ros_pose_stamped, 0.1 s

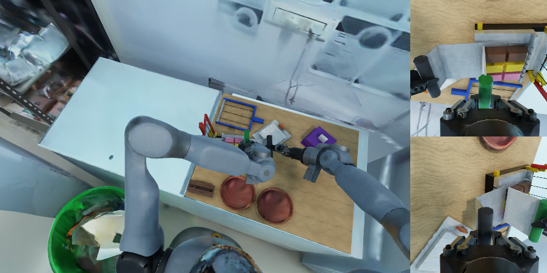R 557 -93 120, 26 68 -68, -19 73 66, 24. L 532 14 167, 62 16 -77, -23 97 2, 22. Camera 104 57 1068, 39 14 -91, 33 -95 0
right_pose: {position: {x: 0.5570, y: -0.0927, z: 0.1201}, orientation: {x: -0.038, y: 0.916, z: 0.367, w: 0.160}}
right_gripper: {position: 0.0240}
left_pose: {position: {x: 0.5323, y: 0.0139, z: 0.1669}, orientation: {x: -0.107, y: 0.934, z: 0.047, w: 0.338}}
left_gripper: {position: 0.0219}

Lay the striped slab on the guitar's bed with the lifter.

right_pose: {position: {x: 0.5631, y: -0.1180, z: 0.1199}, orientation: {x: -0.035, y: 0.917, z: 0.364, w: 0.161}}
right_gripper: {position: 0.0004}
left_pose: {position: {x: 0.5322, y: 0.0138, z: 0.1665}, orientation: {x: -0.106, y: 0.934, z: 0.047, w: 0.338}}
left_gripper: {position: 0.0000}
